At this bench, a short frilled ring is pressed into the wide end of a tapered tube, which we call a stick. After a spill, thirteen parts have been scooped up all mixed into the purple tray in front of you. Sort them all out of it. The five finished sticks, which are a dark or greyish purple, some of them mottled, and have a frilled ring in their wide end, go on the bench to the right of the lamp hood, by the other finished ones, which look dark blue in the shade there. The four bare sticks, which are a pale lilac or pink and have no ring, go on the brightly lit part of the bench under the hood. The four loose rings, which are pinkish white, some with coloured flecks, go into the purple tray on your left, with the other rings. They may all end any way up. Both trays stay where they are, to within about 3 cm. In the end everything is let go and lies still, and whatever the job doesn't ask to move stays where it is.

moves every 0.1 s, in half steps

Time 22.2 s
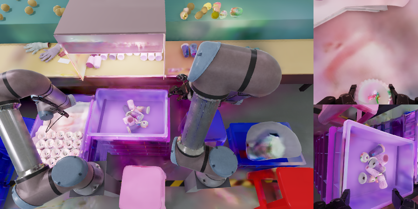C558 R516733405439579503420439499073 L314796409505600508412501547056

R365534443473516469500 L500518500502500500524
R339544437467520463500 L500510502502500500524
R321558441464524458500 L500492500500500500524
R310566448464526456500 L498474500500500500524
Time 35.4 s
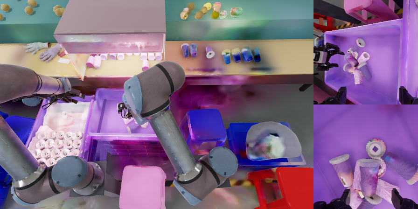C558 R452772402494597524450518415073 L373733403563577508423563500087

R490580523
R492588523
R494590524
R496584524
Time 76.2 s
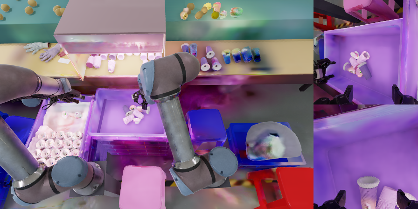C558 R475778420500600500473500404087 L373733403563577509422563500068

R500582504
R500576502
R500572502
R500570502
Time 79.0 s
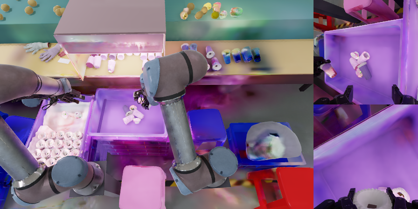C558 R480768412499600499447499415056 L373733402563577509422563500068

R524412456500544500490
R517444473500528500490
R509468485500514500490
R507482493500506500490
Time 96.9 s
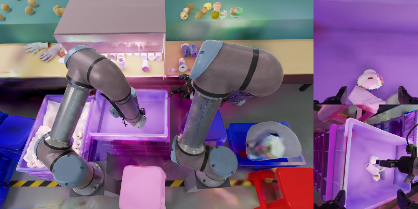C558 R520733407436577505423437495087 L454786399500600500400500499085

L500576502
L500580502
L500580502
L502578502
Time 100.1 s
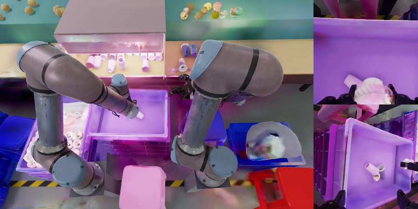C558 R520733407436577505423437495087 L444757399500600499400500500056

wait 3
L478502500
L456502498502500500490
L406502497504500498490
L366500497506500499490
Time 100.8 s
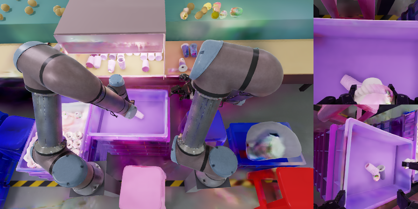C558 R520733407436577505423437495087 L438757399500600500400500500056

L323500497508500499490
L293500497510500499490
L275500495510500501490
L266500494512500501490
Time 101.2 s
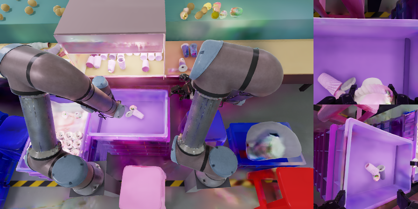C558 R520733407436577505423437495087 L415757398500600504400500500055

L262502492512500501490
L258504491512500501490
L258508491510500501490
L256514489510500501490
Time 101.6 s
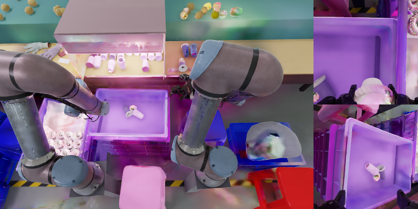C558 R520733407436577505423437495087 L386757398500600509400500500055

L258520491510500499490
L258524493510500499490
L258532493510500499490
L258540493510500499490
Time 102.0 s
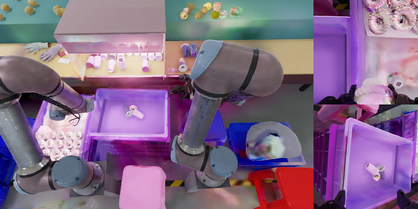C558 R520733407436577505423437495087 L357760397500599513400500500056

L264552494510500501490
L270564492510498501490
L290580494510498501490
L308594494510500501490
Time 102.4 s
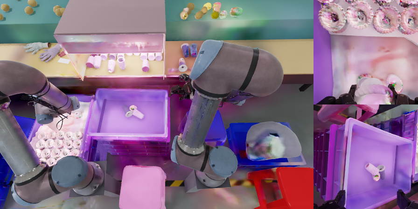C558 R520733407436577505423437495087 L330767397500599517400500499056

L346612495508500501490
L378624496506500501490
L418630496
L450630497
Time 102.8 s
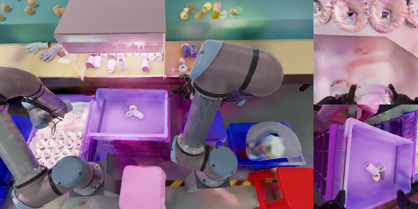C558 R520733407436577505423437495087 L314781396500598519400500499055

L472618497
L488608499
R484504497503494492483 L494588499
R467508491507488487483 L498574500
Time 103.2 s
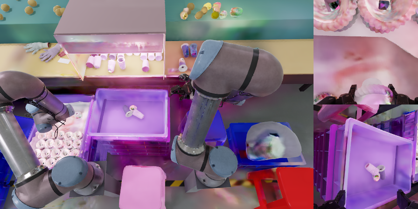C558 R520733407437577504422437495087 L312793396500598520400500499055

R427518481513476473483 L500550500
R396526474518464461490 L500532500
R360542471521450450500 L500518500500500498524
R336556472524438440500 L500510502500500498524
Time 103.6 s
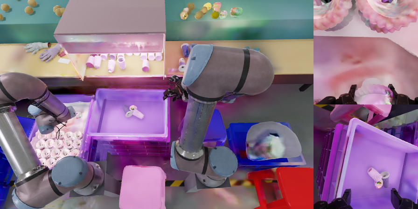C558 R508736404448586501416450480071 L312798396500598520400500499055

R323574485522432436500 L500494498500500498524
R315588497520428436500 L500478496500500500524
R314604511514426437500 L503448490500500500520
R317616523510426441500 L503418486500500500506
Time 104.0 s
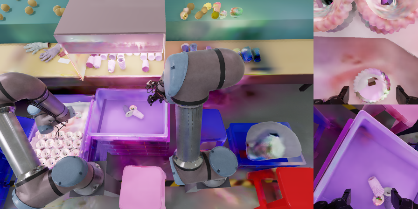C558 R490745403470595497415472456071 L312797395500598520400501499080

R322628535505428442500 L509380485
R329636544499430446500 L516352483
R342636551497436449500 L527334490
R354634555494440455500 L539326496
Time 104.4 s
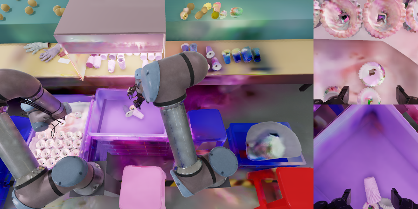C558 R467762409497600493429493430071 L313780394500598520400501499080

R379614547493450463500 L540346502
R404594539493460469500 L538370504
R435564524494474479500 L528410503
R460540514497484488500 L518444502
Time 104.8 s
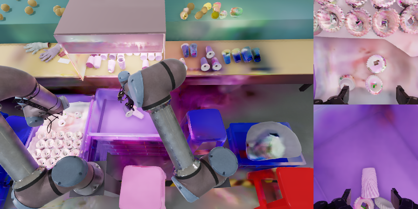C558 R455774414512599491442499418071 L317764394501598520400501499080

R479522508499490494500 L510468501
R490512503 L506484501
R494506501 L504490500
R496502500 L502494500
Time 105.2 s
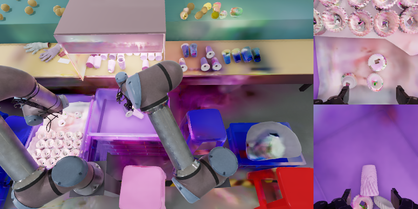C558 R453776414514599491445500417071 L318762394501598520400501499080

L502496498
hold
hold
hold
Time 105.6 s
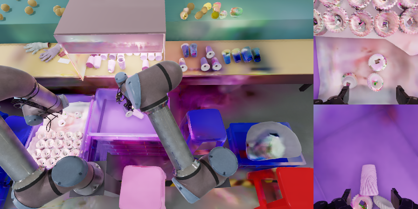C558 R453776414515598491445500416071 L318761394500598520400501499080

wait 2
R504520498 L520490504499500494508
R506540497 L537480508497502486508
R511566495 L579460513497502472508
R515588493 L613442519494502459508
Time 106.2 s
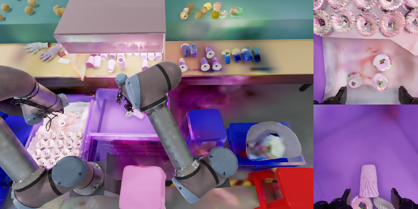C558 R453780414515599491445500416071 L323759394506598519400506500087

R515586493 L646422526493504449500
R515578493 L670410528490504439500
R515578493 L686400532490504435500
R515580493 L696394533488504431500
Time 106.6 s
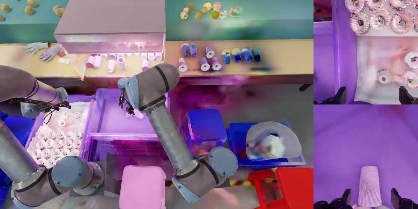C558 R455790413514599491445500416071 L342750398529595515404529501088

R515580493 L692394532488504433500
R513578495 L686398530490504435500
R510568497 L656412525491504443500
R508558497 L630426522492504453500
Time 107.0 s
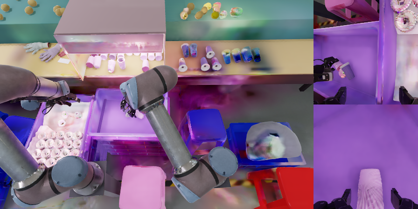C558 R456799412515598491445500416071 L364738401553584510416554500088

R506542499 L589448516495502467500
R504526500 L555466511496502480500
R504516500500500500460 L529480507499500490500
R502508502500500500460 L514490505
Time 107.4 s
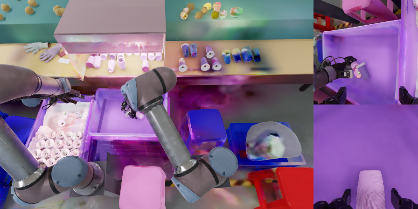C558 R456803411515598491445500416071 L372734402562578508422562500088

R502504502500500500460 L506494503
L502496502
R502488502500500500460
R502476502500500500460
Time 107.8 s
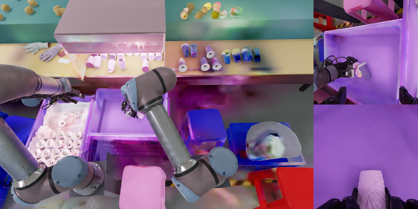C558 R457803412515598490445500416045 L373733403563578508422563500088

R502452502500500500460
R500428500500502500460
R500398498502508500490
R499376494504514500490
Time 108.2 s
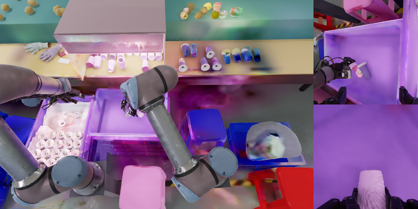C558 R457796412515598491445500417045 L373733403563578508422563500088

R499348488508532503490
R498326480512546505490
R498316474515564509490
R499314468517576512490
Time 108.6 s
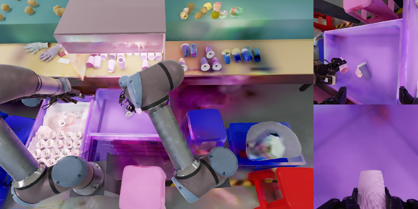C558 R457779411512599492434502425045 L373733403562578508422563500088

R499340470515572511490
R501366472513564511490
R500408480509544507490
R499442486506528505490
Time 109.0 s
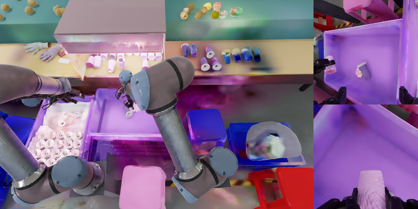C558 R457760407506600496414503448045 L373733403562578508422563500088

R501468492504516502490
R498482496502508502490
R498490498
R498492498
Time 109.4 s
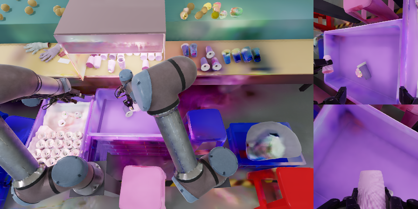C558 R457758406505600497412503453045 L373733403562578508422563500088

R500494500
hold
hold
hold
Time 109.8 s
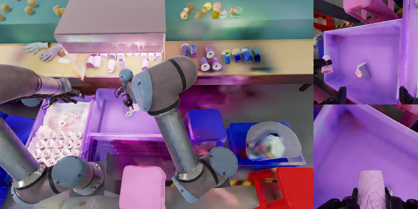C558 R457757406504600497412502453045 L373733403562578508422563500088

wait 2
R499488508510502499490
R499476514520506500490
R497444532544514502490
R494416546562520506490
R492386564583526512490
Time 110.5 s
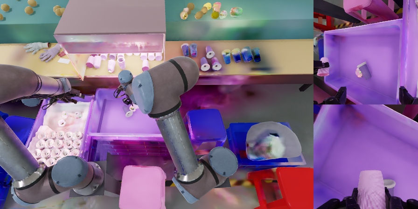C558 R457752410504599512410508458045 L373733403562578508422563500088

R491364575597530515490
R490350589606532522490
R489342597612532527490
R490342610614532531490
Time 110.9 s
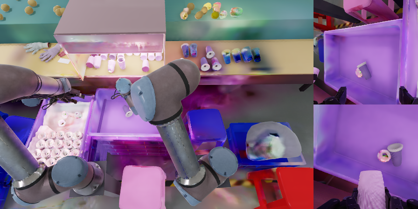C558 R455738419501589547405516472045 L373733403562578508422563500088

R491346620611528535490
R494368632603524534490
R494386644593520533490
R495416636574514527490
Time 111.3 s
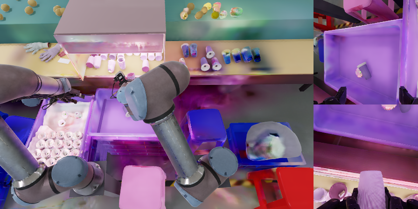C558 R454718437498555583401510491045 L373733403562578508422563500088

R496444626556510519490
R500470608539508514490
R499486592525504508490
R499498598519504508490
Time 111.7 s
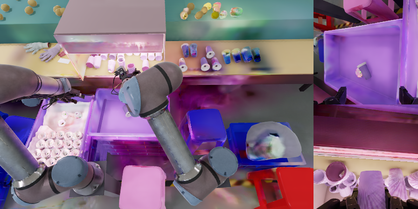C558 R453713451498538593400504496045 L373733403563578508422563500088

R498506606517502508490
R497514612515502507490
R497518612516502505490
R497524600512502505490
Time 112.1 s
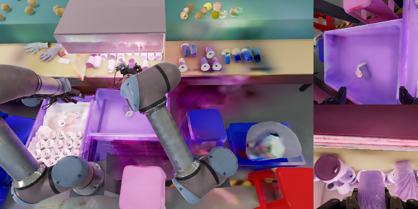C558 R453713464497531595400501497045 L373733403563578508422563500088

R498530588510502503490
R498534566508500503490
R499538548
R499532530
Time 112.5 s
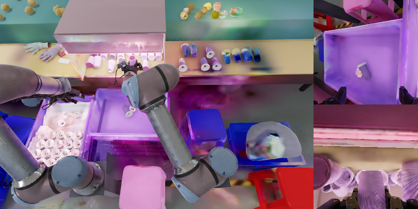C558 R453717473497528596400500497045 L373733403563578508422563500088

R498524516
R499516508500500500524
R500510504500500500524
R499504486500500500524
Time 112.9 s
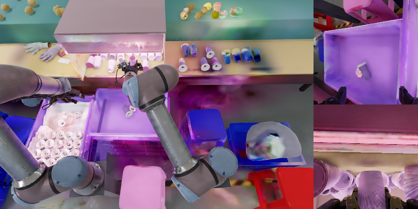C558 R453718474497527596400500497045 L373733403563578508422563500088

R501502470500500500524
R502496438500500500519
R500492410
R494498373490500495500
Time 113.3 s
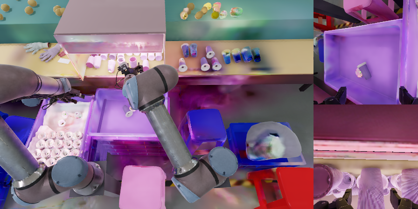C558 R453719469497528596400501497068 L373733403563578508422563500088

R487510344483500488500
R472546329464500477500
R459578319447498465500
R446610328432496453500
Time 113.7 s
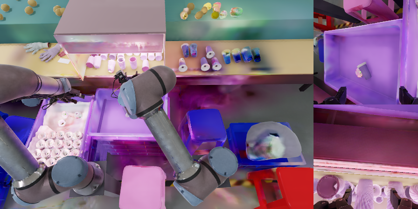C558 R451722452499537593400506497068 L373733403563578508422563500088

R437632337421492446500
R432650351411488443500
R427660362405484441500
R423668374401482442500
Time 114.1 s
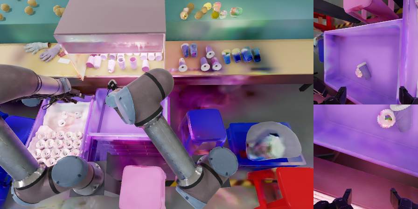C558 R443740434507565576404525487068 L373733403562578508422563500088

R423668384397478444500
R424662394400478450500
R429660399402478455500
R442634416415480464500
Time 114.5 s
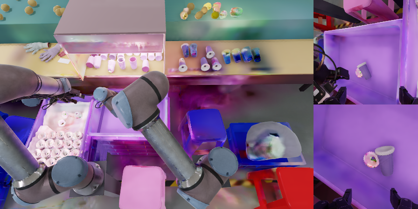C558 R432762420521589540414536463068 L373733403562578508422563500088

R452608429430482471500
R468572451452488481500
R479544468471492487500
R488524481485496493500
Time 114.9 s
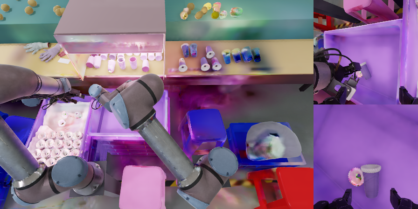C558 R428772414527594521420534451068 L373733403562578508422563500088

R493512487492498497500
R497504492
R499502494
R500500496
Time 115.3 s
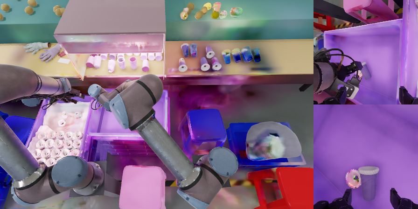C558 R427774413528594518421533449068 L373733403562578508422563500088

hold
hold
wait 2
R506518505500498498495
R511536507502498498495
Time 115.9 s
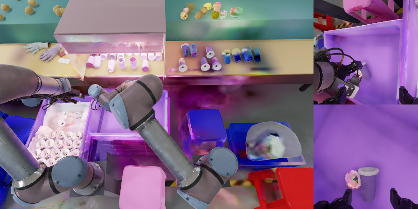C558 R427774413528594518421533449068 L373733403562578508422563500088

R519562514502496498495
R527586517
R528584519
R527576517
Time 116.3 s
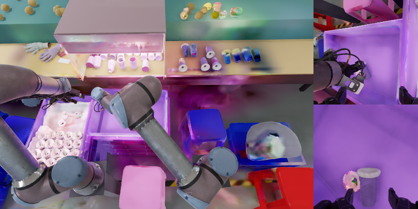C558 R429782414528594519422534448063 L373733403562578508422563500088

R527576517
R527578517
R524578518
R522576518
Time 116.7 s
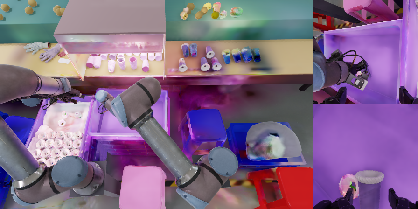C558 R432790416529594519422534447063 L373733403562578508422563500088

R521566516
R519558514
R513540511
R509526509
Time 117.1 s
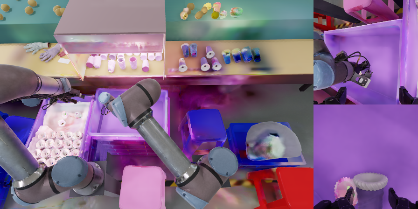C558 R435798417529594519422534447063 L373733403562578508422563500088

R505516507500500500460
R503508506500500500460
R502504504500500500460
R502502504
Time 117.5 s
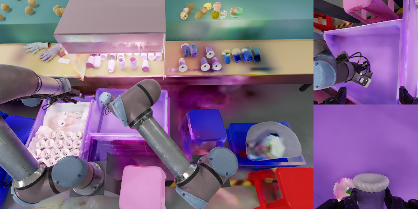C558 R435800418529594519422534447048 L373733403562578508422563500088

R500488502500500500460
R500476500500500500460
R500452500500502500460
R500426498500502502460
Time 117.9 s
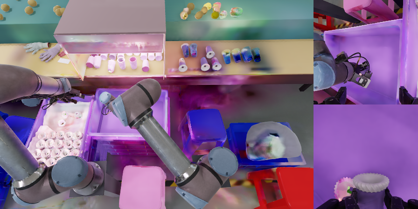C558 R435798418529594519422534447047 L373733403562578508422563500088

R505396492499508506490
R509374487499514510490
R521350472498532518490
R532334459497546528490
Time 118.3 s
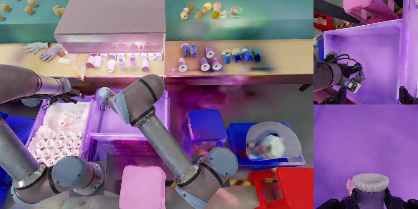C558 R436787417527595518419532450047 L373733403562578508422563500088

R543330444497564534490
R552332435494574540490
R548356438495570536490
R541382446493562531490
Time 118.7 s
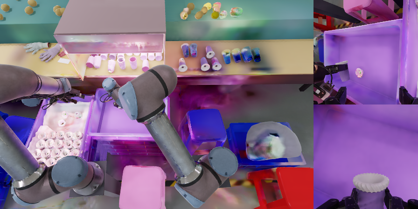C558 R442765410516598510404517476047 L373733403562578508422563500088

R530418461494544522490
R519448474497528514490
R509470485497514508490
R505484490500506504490
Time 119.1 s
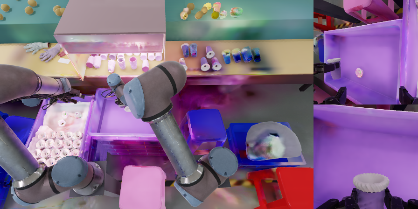C558 R445758407510599506401510490047 L373733403562578508422563500088

R501490494
R500492496
R498494498
R498496500
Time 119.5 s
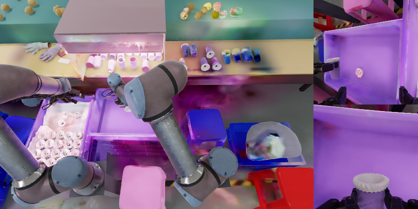C558 R445757406509599506401509491047 L373733403562578508422563500088

hold
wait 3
R518492498
R538482498
R583460494498502502490
